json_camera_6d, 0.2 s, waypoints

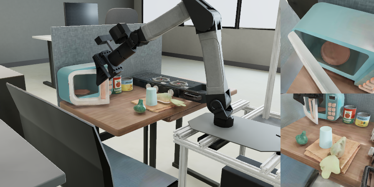R -149 -50 1082, -74 48 46, 37 -27 89, 74. Camera 379, 0 -96 -29
{"arm": {"position": [-0.149, -0.050, 1.082], "rotation": [-0.555, -0.832, -0.021, 0.373, -0.271, 0.887], "gripper": 0.074}}

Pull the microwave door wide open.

{"arm": {"position": [-0.140, -0.036, 1.029], "rotation": [-0.578, -0.810, -0.102, 0.244, -0.290, 0.925], "gripper": 0.074}}
